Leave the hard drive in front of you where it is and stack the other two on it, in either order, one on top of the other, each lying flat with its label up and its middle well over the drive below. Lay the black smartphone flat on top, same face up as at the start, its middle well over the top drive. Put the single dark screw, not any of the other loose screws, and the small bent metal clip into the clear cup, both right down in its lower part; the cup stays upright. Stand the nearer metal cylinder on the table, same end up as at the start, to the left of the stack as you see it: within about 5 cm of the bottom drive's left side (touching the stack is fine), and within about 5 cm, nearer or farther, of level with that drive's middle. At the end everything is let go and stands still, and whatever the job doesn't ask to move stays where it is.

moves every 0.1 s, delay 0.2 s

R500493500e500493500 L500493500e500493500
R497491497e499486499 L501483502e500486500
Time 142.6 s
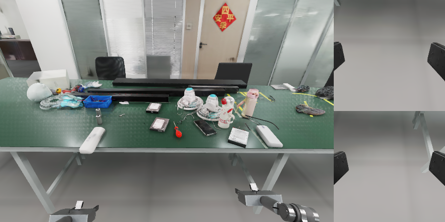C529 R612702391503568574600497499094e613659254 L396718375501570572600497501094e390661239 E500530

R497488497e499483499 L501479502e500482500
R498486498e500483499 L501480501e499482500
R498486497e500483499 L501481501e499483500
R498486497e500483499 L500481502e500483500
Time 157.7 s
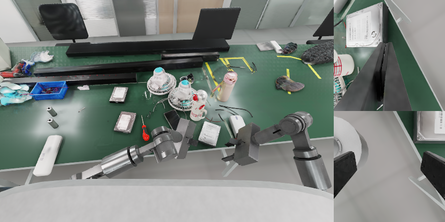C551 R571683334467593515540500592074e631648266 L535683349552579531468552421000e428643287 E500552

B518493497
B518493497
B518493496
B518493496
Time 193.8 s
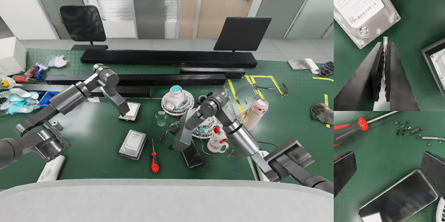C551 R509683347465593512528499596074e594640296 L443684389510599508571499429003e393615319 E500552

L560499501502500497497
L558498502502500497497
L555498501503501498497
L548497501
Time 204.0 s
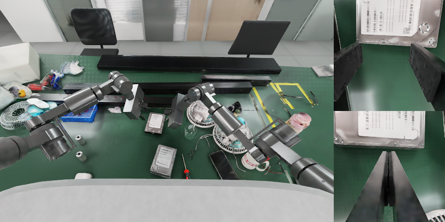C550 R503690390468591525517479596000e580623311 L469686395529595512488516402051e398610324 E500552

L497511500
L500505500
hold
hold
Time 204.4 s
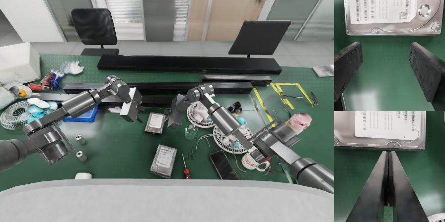C550 R503691391468591526517479596000e580623311 L467691395530595512485517403051e396613323 E500552

hold
R500502500 L501502501
R500504499 L502504502500501500500
R500509498501501500500 L502509502
R500514498 L502513503499501499500
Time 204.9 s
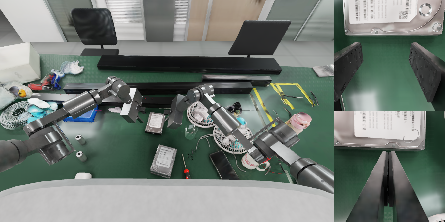C550 R503691391468591526517479596000e580623311 L467692395530595512484517403051e397613323 E500552

R500516498 L503514502
R499515499 L503515501
R497513500 L503513500
R497510501 L503510499
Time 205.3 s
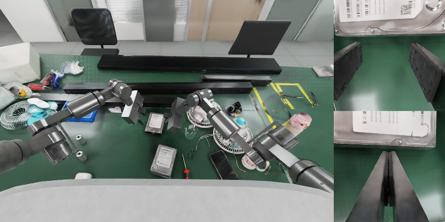C550 R502697390468591527518478596000e579625309 L468698396530595510483516403051e400613323 E500552

R496506501 L504507499
R495504500 L505505499
R494501500 L506502499
R494499501e490498498 L506499499
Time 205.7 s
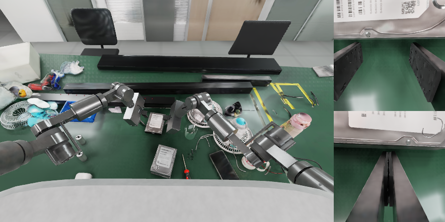C550 R501702390468591526518478596000e577625308 L469702396531595510483516403051e402614322 E500552

R494497501e491498498 L506497499
R494496500 L506497498
R496493501 L504494499
R496490500 L504491499
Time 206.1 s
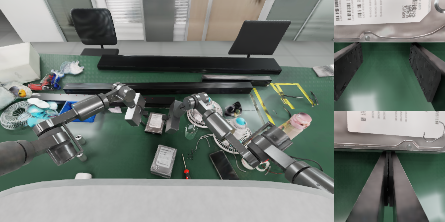C550 R500702391469591526517478596000e574624308 L470702396529595511483516403051e404614322 E500552

R497485500 L504486499
R497482500 L503482499
R497485501 L503485500
R498488501 L503489499e501501499
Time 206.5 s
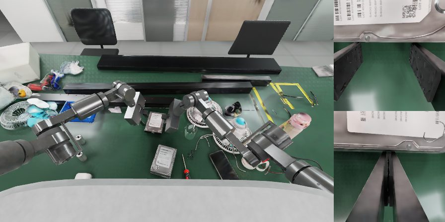C550 R500698390470592526517479596000e574623309 L470699395529595510484515403051e403613323 E500552

R498493500 L504494499e502503498
R498497500 L504498500
R497498500 L503499499
R497498500 L503499499
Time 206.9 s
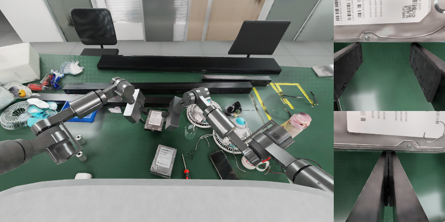C550 R500695390470592526517478596000e575623310 L470695396529595510483516403051e402613323 E500552

R498498500 L503499499
R497498500 L504499500
R497498500 L503499500
R497498500 L503498499
R497498500 L504498499
R498498500 L504499499
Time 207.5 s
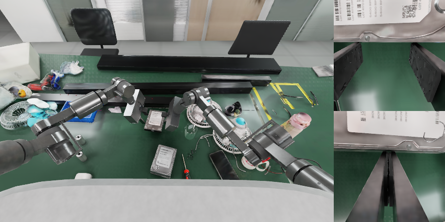C550 R500695390470592526517479596000e575623309 L470695396529595510483516403051e402613323 E500552

R498498500 L503499499
R497498500 L503498500
R497498500 L503499500
R499496497 L504497496
R500494494 L505494493
R501490487 L505491487
R502486482 L507487482
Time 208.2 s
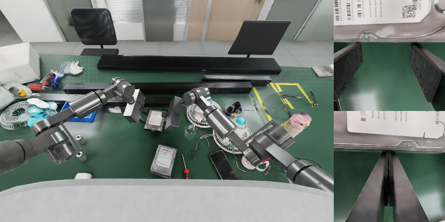C550 R500694389470592526517478596000e576624309 L470694395529595511483516403051e402614322 E500552

R503484477500501501500 L508485477500501500500
R504483472 L509483473
R505486468500501501500 L509486469500501499500
R506489466 L510489467500502499500e498520484
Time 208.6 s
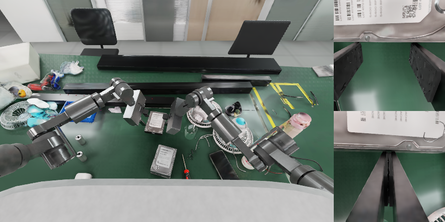C550 R502688381470592527519478596000e581629305 L472688387528595511482516403051e398617320 E500552

R506494463500502500500 L511494464e502523481
R507497461 L513498462499502499500
R507498459500502501500 L512499460499503499500
R508500458500503501500e508520471 L512499460500503499500
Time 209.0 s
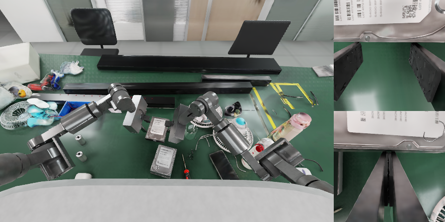C550 R505684366471592527521478595000e587636298 L475685372528595510480516403051e396625313 E500552

R508500459e506519471 L512500461e508524475
R507500459500502501500 L512500461500502499500e513526472
R507501461500503500500 L513501462499502499500
R506501464 L511502464499502499500
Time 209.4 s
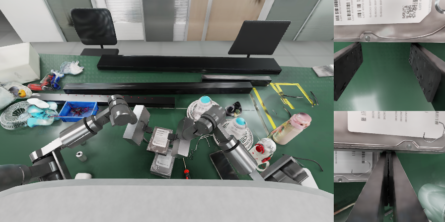C550 R509684348471591529525478594000e590644286 L479685356529595509476517404051e397633305 E500552

R505502470 L510502469e511518475
R504504474 L509504473e515519472
R503505481 L508505480
R501506487 L506506486
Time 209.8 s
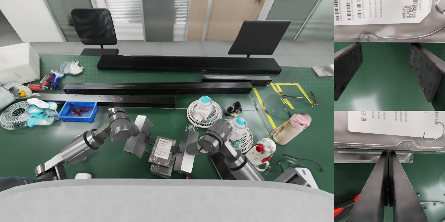C550 R512685333472591529527478594000e593649277 L482686342529595508474516405051e401640296 E500552

R499505493 L504505492e508509484
R499505497 L503505496e510508484
R499503499 L503503498
L503501499
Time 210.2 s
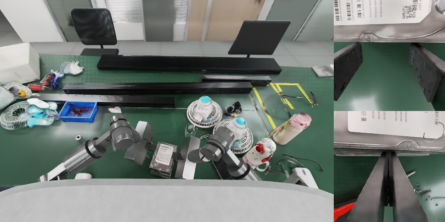C550 R513688328472592529527478594000e595651272 L483689337529595508474516405051e404645289 E500552

R499500500 L502500499
R501500499 L501499500e505503493
R503499499 L498499501e504503492
R505498499 L496498500
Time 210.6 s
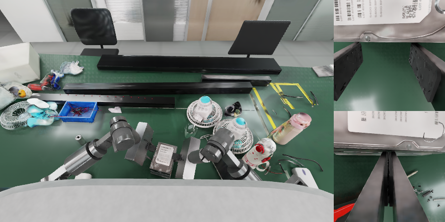C550 R513689328472591529527478594000e596652272 L484689337529595508474516405051e405646287 E500552

R506494498 L494495501
R508491498 L492492502
R506492498 L494492502
R503494499 L497494501
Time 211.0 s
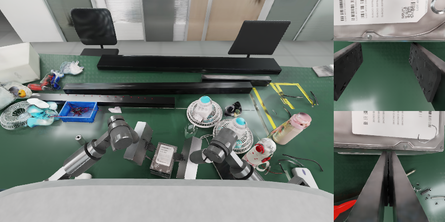C550 R514687328471591530527478594000e597652272 L483688337531595508474516405051e405646286 E500552

R502497500 L499496500
hold
hold
hold
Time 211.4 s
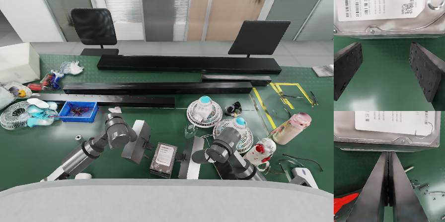C550 R516685327471591530527478594000e598652272 L482686337531595508474516405051e405646287 E500552

hold
R504495499 L496496501
R507490497 L493492502
R518487496500502501540 L484486503500500500505
R528485496499504501540 L475481504500500500505
R539494498498516503540 L462487503499495503500
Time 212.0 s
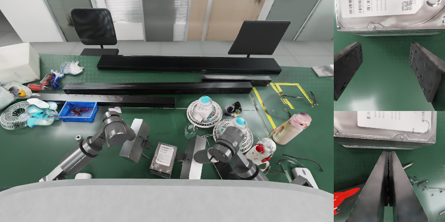C550 R518682326470591530527478594009e600652271 L479683338531595507474516405053e403645288 E500552

R546503500497527505540 L452493501497490505500
R549509499496528505540 L447498499496489505500
R548511500496528505519 L445500497497489506500
R548512500497529505500 L444501497497489506500
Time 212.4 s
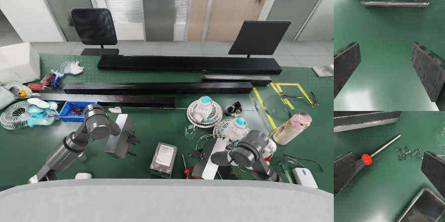C550 R536680326474590534554484583083e608654263 L461678339526596508483512402056e395644289 E500552

R547511499497529505500e508504460 L444501497496489506500
R546511499496528505500e505498460 L444500497496489506500
R545511499496528506500 L445500497497489506500
R542510499497520504500 L444499497496488506500
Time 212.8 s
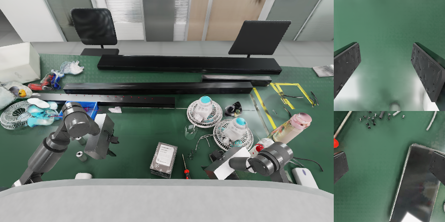C550 R557685326483590540585493552094e614655247 L437678338516599506499506400056e384644286 E500552

R539509499498512502500 L444499497496488506500
R528513500499507501500 L447500497497490506500e503508489
R517516499500504500500 L449500497497490506500e502507491
R508514499 L458502497497492503500
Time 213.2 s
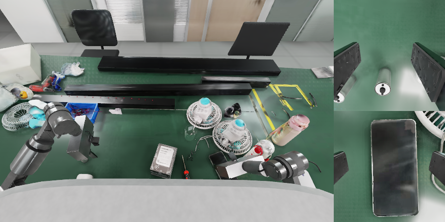C551 R573694321489591541596500527094e617656229 L411683332506600502515502401056e373645276 E500552

R502510499 L463502498499496502500
R500504500 L475507498
L485513499499499501500
L493512499
